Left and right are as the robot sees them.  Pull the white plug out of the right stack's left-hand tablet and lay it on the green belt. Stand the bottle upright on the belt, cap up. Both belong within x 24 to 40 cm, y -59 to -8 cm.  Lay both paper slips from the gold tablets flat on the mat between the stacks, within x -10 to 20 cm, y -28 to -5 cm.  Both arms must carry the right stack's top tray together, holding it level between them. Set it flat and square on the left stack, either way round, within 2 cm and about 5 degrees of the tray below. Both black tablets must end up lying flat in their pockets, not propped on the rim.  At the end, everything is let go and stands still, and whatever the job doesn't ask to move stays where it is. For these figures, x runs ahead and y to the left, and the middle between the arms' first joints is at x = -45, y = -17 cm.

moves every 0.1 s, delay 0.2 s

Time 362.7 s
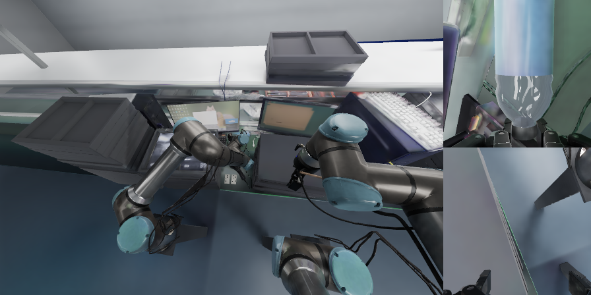C558 R562641295500600500449500414088 L498745417470577556523563426030

L515463495521536525490
L516463496521536527490
L517461498521536528490
L518460500521536528490
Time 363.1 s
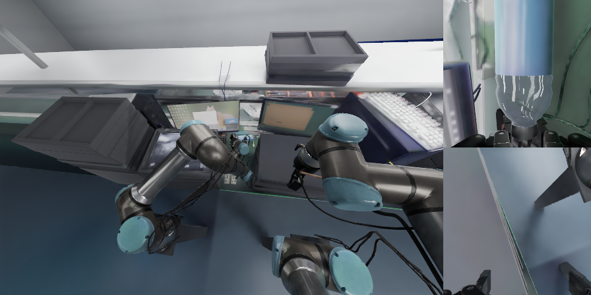C558 R562641295500600500449500414088 L503736417477560576489576436030

L519459502521536529490
L521458504520537530490
L524456506520537531490
L529456508520537532490
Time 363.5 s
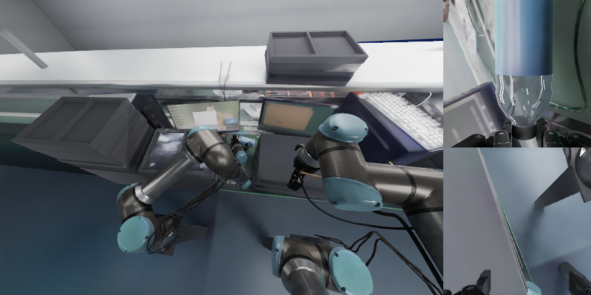C558 R562641295500600500449500414088 L507727417491542590454579459030

L533456509520537533490
L538457511520536534490
L543458512520536535490
L548461514520536536490
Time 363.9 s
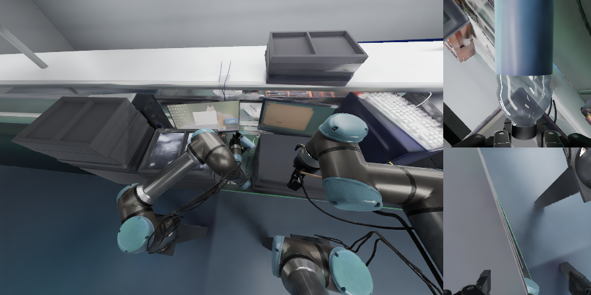C558 R562641295500600500449500414088 L515716419512528595426567490030

L552464516521536537490
L555468521521535538490
L557472526521535539490
L552479526520531536490
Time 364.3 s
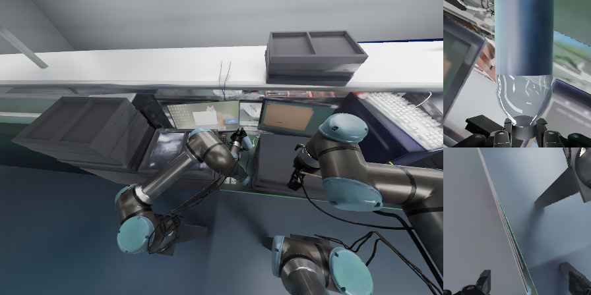C558 R562641295500600500449500414088 L527708423533519592412541524030

L547486526518527533490
L534497520513519524490
L523507514509513515490
L514513508505507509490
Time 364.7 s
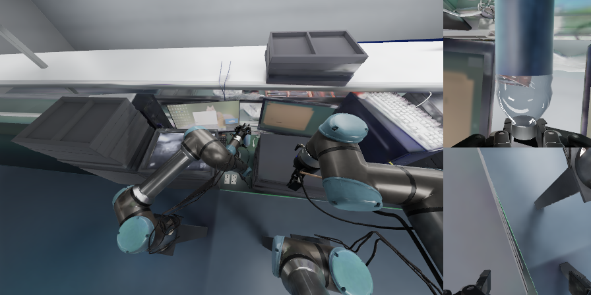C558 R562641295500600500449500414088 L539703428551517585414509550030

L507516505502504504490
L501513498500500502490
L496508493498498502490
L491506485496496503490
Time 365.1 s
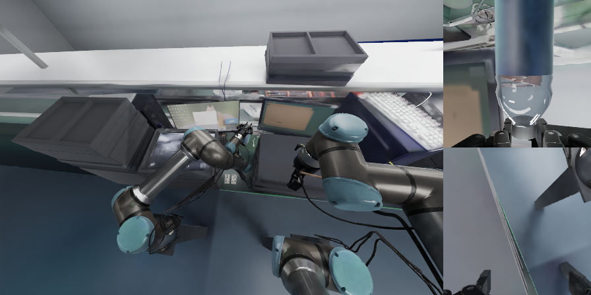C558 R562641295500600500449500414088 L542705430554517582417501555030

L487506478495494504490
L484506473493493504490
L483507470493492505490
L484507472493493504490
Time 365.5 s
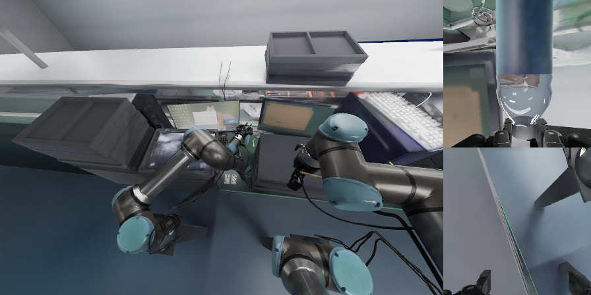C558 R562641295500600500449500414088 L540705427551519584415501552030

L486508474493493504490
L489507481495495503490
L493506487496497503490
L496506492498498502490
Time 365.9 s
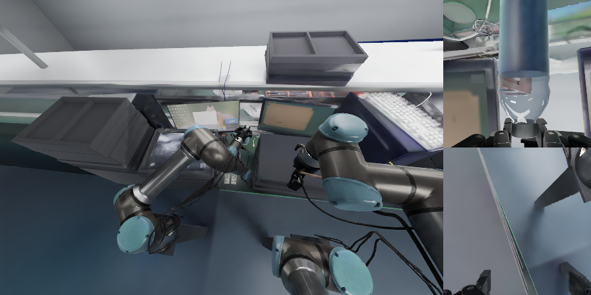C558 R562641295500600500449500414088 L537706421545525586412501547030

L498505495
L499505497
L499505498
L499505498
